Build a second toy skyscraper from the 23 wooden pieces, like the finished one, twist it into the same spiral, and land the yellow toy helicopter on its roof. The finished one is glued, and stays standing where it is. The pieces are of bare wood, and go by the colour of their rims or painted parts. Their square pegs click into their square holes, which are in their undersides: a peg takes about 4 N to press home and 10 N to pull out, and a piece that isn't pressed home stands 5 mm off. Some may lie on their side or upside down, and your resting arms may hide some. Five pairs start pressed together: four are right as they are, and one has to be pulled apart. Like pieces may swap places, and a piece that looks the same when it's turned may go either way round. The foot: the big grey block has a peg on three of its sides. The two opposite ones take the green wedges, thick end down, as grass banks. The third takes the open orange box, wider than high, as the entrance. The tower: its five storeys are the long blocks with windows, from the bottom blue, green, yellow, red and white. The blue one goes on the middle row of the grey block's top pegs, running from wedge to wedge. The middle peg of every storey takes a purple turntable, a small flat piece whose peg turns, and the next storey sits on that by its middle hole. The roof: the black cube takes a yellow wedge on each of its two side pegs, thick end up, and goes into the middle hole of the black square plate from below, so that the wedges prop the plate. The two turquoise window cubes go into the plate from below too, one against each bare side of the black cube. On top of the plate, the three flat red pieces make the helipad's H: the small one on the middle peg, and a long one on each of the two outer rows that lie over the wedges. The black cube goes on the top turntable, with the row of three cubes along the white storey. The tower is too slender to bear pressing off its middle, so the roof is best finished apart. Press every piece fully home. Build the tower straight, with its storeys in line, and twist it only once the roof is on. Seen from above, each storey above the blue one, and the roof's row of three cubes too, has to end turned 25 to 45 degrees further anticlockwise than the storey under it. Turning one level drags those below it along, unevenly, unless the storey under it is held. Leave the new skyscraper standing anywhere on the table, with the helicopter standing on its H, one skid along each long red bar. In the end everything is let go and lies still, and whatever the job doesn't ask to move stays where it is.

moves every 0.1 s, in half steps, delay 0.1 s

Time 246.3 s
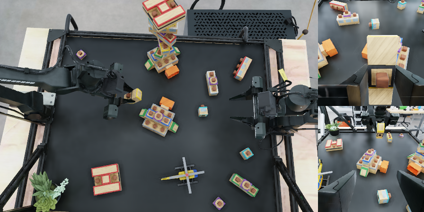C574 R553691304406533504505501600056 L476707319582557496495500400031

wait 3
L497504495499500502490
L491518479495502511490
L481540460490504524490
L470556442487504534490
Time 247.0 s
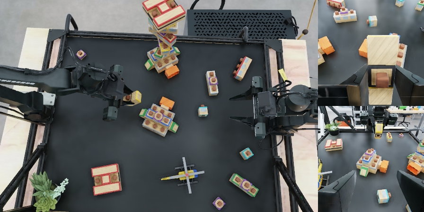C574 R553691304406533505505501600056 L475709316579561493494498400031

L456566431487504542490
L439572424489504551490
L425572425494504556490
L411566429499504558490
